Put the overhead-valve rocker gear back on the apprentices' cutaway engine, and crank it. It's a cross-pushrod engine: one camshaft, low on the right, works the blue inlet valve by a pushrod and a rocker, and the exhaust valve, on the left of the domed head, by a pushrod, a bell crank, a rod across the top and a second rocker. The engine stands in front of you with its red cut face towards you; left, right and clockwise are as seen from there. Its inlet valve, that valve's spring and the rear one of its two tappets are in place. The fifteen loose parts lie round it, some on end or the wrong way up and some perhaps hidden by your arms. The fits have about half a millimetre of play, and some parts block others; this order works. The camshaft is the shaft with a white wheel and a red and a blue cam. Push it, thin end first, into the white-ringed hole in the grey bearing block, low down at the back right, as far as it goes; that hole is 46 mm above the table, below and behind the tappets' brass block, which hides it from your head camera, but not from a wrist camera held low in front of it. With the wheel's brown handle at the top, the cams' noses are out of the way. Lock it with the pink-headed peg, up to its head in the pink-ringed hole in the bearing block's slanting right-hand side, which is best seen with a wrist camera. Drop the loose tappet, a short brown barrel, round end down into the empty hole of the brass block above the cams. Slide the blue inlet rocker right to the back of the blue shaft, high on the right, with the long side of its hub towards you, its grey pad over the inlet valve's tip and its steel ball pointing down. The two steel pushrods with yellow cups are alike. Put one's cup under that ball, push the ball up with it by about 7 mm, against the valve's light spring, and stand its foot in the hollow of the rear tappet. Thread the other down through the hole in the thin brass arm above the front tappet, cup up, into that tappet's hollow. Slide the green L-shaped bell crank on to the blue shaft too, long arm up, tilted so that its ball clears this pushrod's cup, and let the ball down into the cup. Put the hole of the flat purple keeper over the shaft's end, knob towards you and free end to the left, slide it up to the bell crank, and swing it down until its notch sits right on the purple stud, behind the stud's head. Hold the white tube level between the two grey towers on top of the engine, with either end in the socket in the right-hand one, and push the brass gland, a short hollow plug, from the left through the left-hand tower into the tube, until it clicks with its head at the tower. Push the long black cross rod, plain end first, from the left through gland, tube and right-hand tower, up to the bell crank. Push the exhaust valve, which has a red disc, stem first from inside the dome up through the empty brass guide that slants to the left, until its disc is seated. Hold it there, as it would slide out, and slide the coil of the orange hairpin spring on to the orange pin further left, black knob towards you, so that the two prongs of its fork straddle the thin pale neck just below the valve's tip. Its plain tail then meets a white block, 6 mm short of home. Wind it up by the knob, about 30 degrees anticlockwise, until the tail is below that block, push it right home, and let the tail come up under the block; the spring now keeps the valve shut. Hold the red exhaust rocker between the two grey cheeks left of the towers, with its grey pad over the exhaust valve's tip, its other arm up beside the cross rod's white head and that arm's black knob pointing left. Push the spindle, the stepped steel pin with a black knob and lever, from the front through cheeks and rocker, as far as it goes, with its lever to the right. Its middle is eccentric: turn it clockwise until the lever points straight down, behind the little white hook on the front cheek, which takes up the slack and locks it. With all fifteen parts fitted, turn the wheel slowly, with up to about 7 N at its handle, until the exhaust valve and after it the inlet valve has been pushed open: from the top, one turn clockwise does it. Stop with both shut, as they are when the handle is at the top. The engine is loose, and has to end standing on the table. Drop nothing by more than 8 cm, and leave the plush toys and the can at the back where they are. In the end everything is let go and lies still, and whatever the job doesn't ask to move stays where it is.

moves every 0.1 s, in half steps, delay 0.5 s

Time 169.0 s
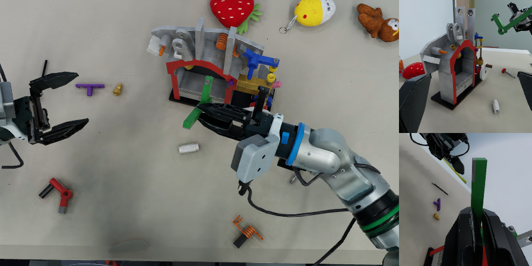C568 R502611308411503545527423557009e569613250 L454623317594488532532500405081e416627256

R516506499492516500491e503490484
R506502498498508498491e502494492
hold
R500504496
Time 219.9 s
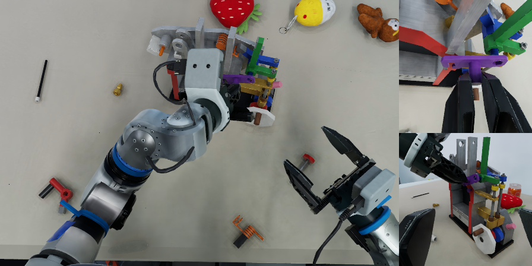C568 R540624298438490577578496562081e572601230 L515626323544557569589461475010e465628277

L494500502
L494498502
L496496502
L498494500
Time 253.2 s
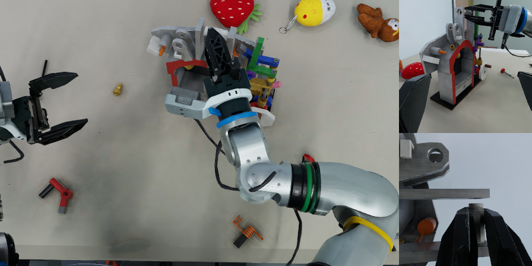C568 R504606335473486595496401485014e554612273 L453623317594488531532499405082e421632257

hold
R504500502
R504500502
R504500502
R504500500
R504500500
R504500502
R504500502
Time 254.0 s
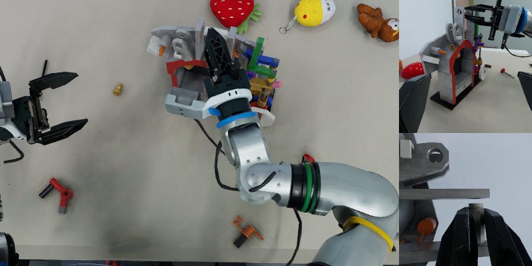C568 R504606335473486595496401484014e554612273 L453623317594488531532499405082e421632257

R504500502
R504500500
hold
R504500502
R504500502 L500504506490490508489
R504500502 L501508514481480517489
R504500500 L503508518473474523485
R504500500 L503506522473472521491
R504500502 L503508522473470521487
R504500502 L501510522473470521491
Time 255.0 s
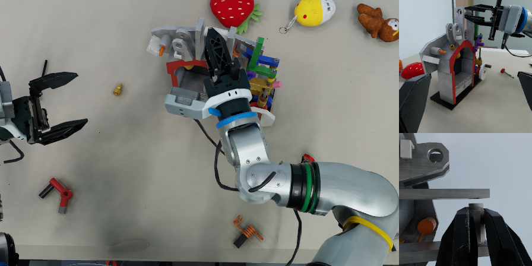C568 R504606335473486595496401485014e554612273 L453623317594489533533498406078e420632256

R504500502 L501512520473470523491
R504500500 L499518520473470523495
L501522518473470523500
R504500502 L499530518471470523500
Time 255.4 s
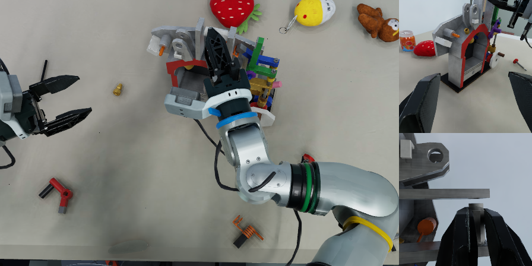C568 R504606335473486595496401485014e554612273 L454625320588507547547491412062e416629254

R504500502 L499538518471470523500
R504500502 L497544518471470525500
R504500502 L497552516471468525500
L497558516469470524500
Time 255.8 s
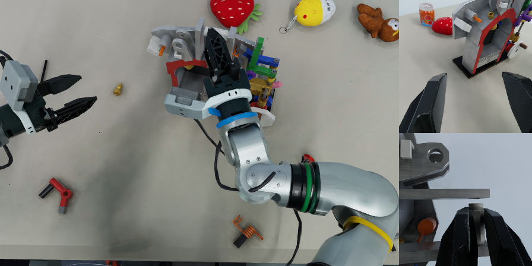C568 R504606335473486595496401485014e554612273 L454628324574530560566486426052e414624254

L497564514469470524500
L495566516469468526500
L495566512471470523500
L493556510475476521500
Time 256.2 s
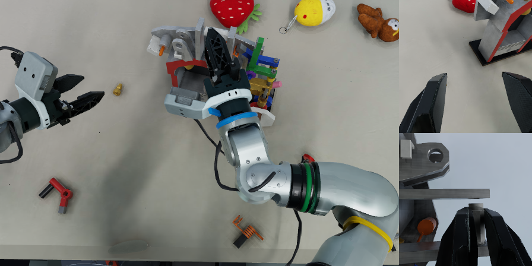C568 R504606335473486595496401485014e554612273 L454634328556550566580486442052e416623260

L490546508479480519500
L494528506487488513500
L496522506491490510500e505488512
L496520506492490508500e500486508
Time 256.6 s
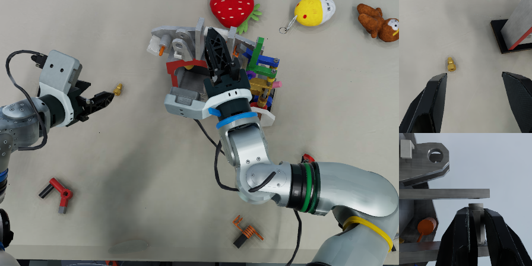C568 R504606335473486595496401485014e554612273 L455644331537568564591489459052e423625267

L506518506492490504500
L506516508492490504500
L506514508492492506500
L502516506492492506500e507488512
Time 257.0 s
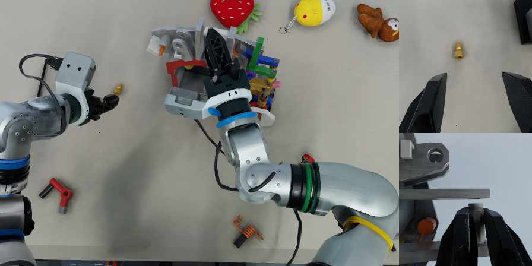C568 R504606335473486595496401485014e554612273 L454650332526576560594494468052e428626271

L502514506494494506500e502486510
L504508504
L504502504
L504496504
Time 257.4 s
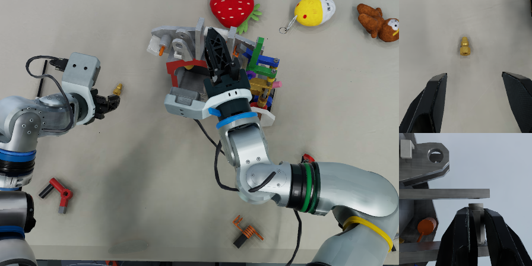C568 R504606335473486595496401485014e554612273 L454653333519580557596496474052e429625272

L502496504
L502496504
L502494504
L502496504
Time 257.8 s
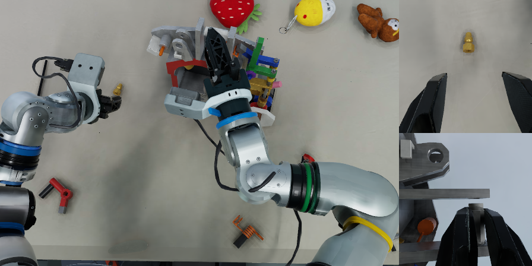C568 R504606335473486595496401485014e554612273 L454656333514582555597499477052e429623274

L502498502
hold
hold
L503516514500502500482
L503530526500504500482
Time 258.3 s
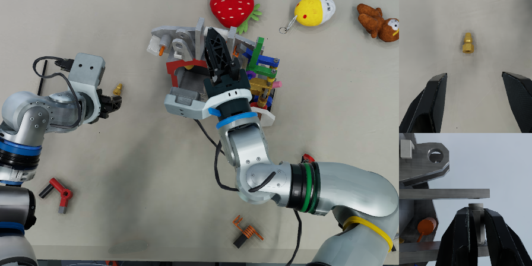C568 R504606335473486595496401485014e554612273 L454655333514582555597499477052e429623274

L499534528500504502490
L497532522
L499528518
L501524516500502502500
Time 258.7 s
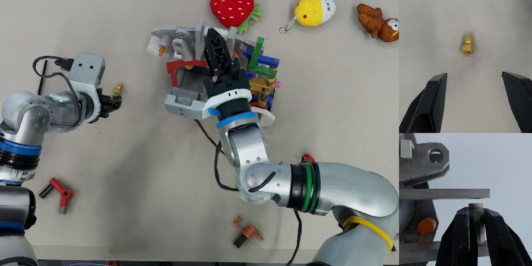C568 R504606335473486595496401485014e554612273 L454656334515582555597499477044e430623274

L501518514
L499516512
L500514510
L500514510
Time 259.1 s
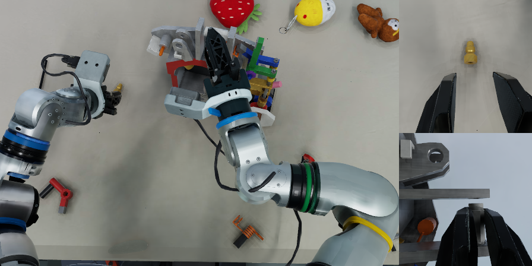C568 R504606335473486595496401485014e554612273 L454661338515582555597499475034e431622276

L502514510
L500510508
L498506504500502500467
L498502502500502500467
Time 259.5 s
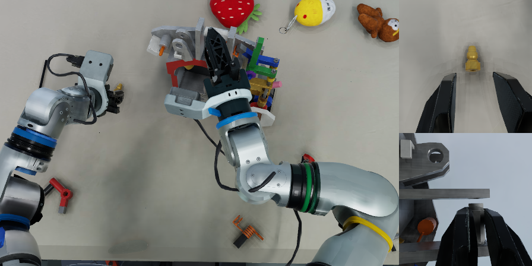C568 R504606335473486595496401485014e554612273 L455664340515582555597499474034e433622277

L500500502500500500481
L496498500500500502487
L498498500500500502487
L500498500500500500487
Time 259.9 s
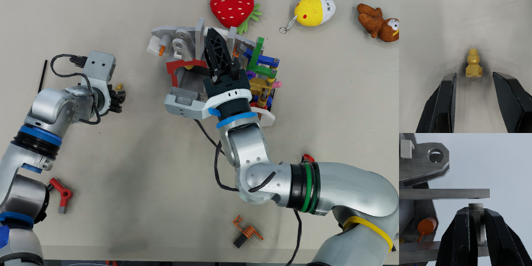C568 R504606335473486595496401485014e554612273 L455666341515582555597499474027e434622277

hold
hold
hold
hold
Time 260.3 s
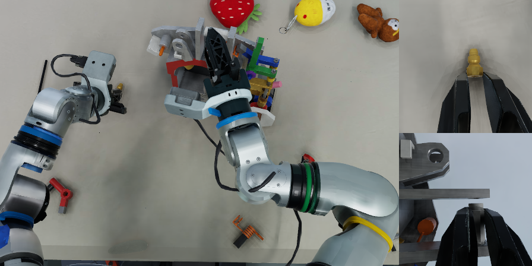C568 R504606335473486595496401485014e554612273 L455666341516582554596499473014e434622277

L500472496502502500490
L502444492
L512430491508514502490
L522430493512522503490
L526434495518532507490
L534436496520536509490
L534440496523540511490
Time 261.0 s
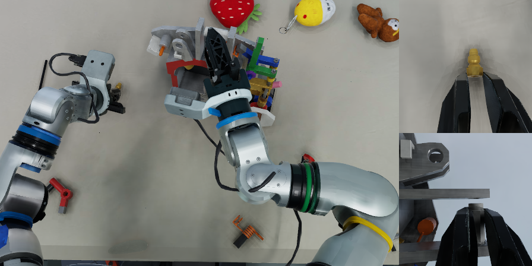C568 R504606335473486595496401485014e554612273 L454664341515582555596500473014e434621277

L534440498525540511490
L532440498525540511490
L532440498525538511490
L530442500525538511490
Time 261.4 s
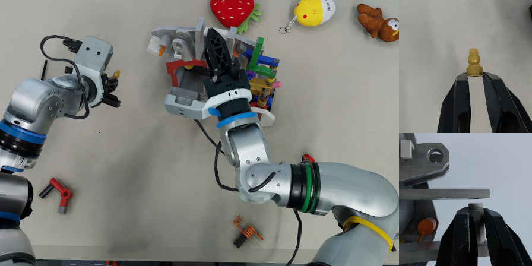C568 R504606335473486595496401485014e554612273 L458649341522577560591507459014e430616277

L530444500525538511490
L530448500525538511490
L530450500525538511490
L528454501527538511490
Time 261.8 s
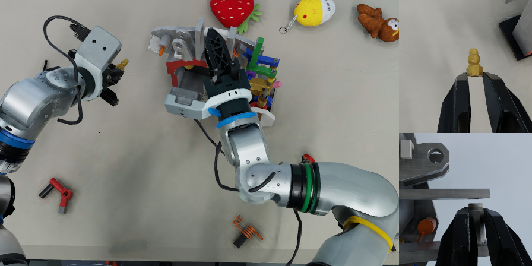C568 R504606335473486595496401485014e554612273 L463639340531570564580518442014e427611276

L528454501527538511490
L528456501527538511490
L528458503526538509490
L524464503525538511490
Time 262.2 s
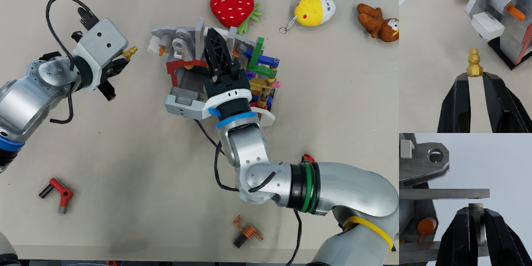C568 R504606335473486595496401485014e554612273 L469628340544562565561534428014e425606275

L524464503527538511490
L524466503527536511490
L528470503526538509490
L528472503524538509490
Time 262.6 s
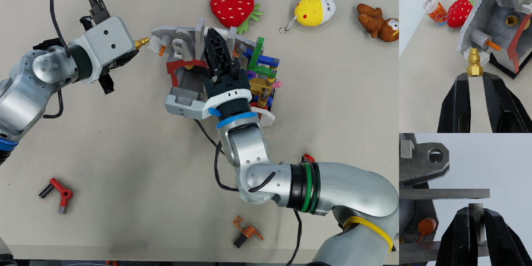C568 R504606335473486595496401485014e554612273 L474621340554555563542547423014e424604275

L526474503526538509490
L524476501524536509490
L524476499524534509490
L522478499520530509490
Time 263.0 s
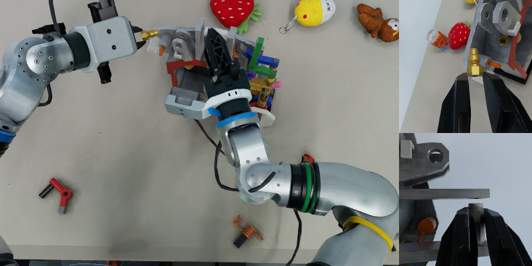C568 R504606335473486595496401485014e554612273 L479614340566549557518563424014e426602276

L520484499518526507490
L520490499512518503490
L518494499506512502490
L518494497504508500490
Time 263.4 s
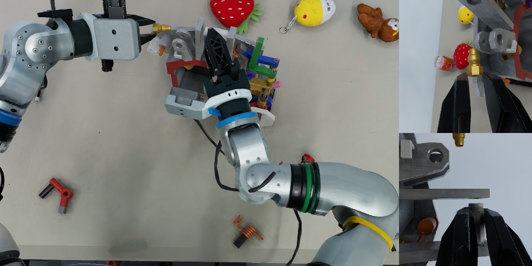C568 R504606335473486595496401485014e554612273 L484609340575545548498574433014e429602279

L516496497502506500490
L516496497502504500490
L520496497502504500490
L514496497
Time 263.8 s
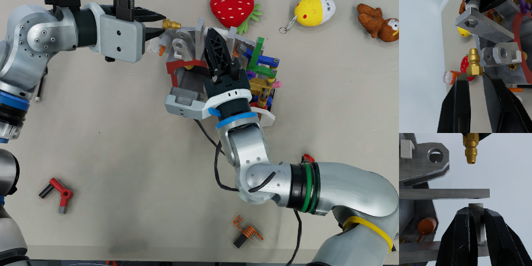C568 R504606335473486595496401485014e554612273 L488607340579544542487579441014e434601281

L510496498
L506496500
L504498500
L504498500
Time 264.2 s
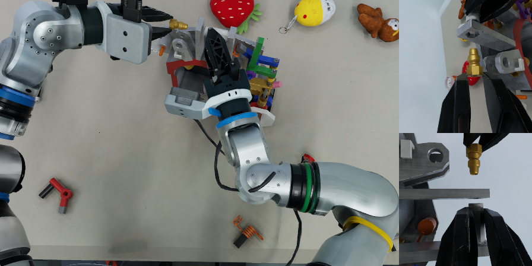C568 R504606335473486595496401485014e554612273 L490607339580545540484580442014e435601282

L504498500
hold
hold
hold
